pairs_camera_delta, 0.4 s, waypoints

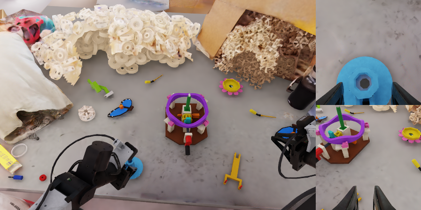R 357 99 633, -50 -34 80, 84 -43 34, 19. L -100 203 718, 45 3 89, 77 49 -41, 52. Camera 752, 0 -62 -78

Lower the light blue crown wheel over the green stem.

R: position x=+0 y=+0 z=+0 rotation rx=-0.4 ry=-0.1 rz=-0.2 grip=-1 | L: position x=+3 y=-6 z=+7 rotation rx=+1.3 ry=-0.1 rz=-0.7 grip=+1
